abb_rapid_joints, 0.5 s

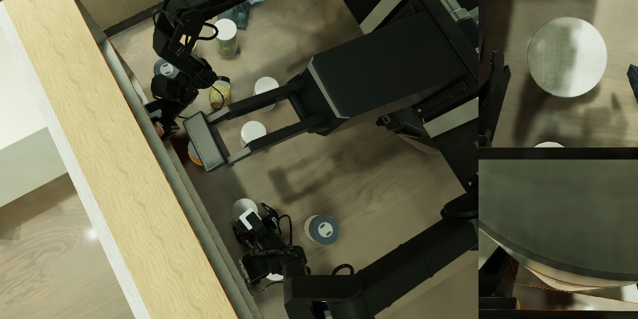R joints 14 105 -64 -83 -3 -15, 511 -223 158, 86 15 -49, 17 -98 0, 81. L joints -18 94 -63 -25 -22 72, 359 139 144, 13 -63 -77, -98 -20 0, 101. Camera 382 118 1055, -8 -16 -98, -89 46 0
T_ROB_R: MoveAbsJ [14.5,104.5,-64.4,-83.0,-2.8,-15.1], vmax, fine, tool0;
T_ROB_R: g_MoveTo 81.5;
T_ROB_L: MoveAbsJ [-17.5,93.7,-62.8,-25.5,-22.1,71.8], vmax, fine, tool0;
T_ROB_L: g_MoveTo 100.6;

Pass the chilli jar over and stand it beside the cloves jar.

T_ROB_R: MoveAbsJ [14.7,105.5,-68.3,-81.0,-5.6,-13.7], vmax, fine, tool0;
T_ROB_R: g_MoveTo 59.2;
T_ROB_L: MoveAbsJ [-17.5,93.8,-62.8,-25.5,-22.1,71.7], vmax, fine, tool0;
T_ROB_L: g_MoveTo 101.0;
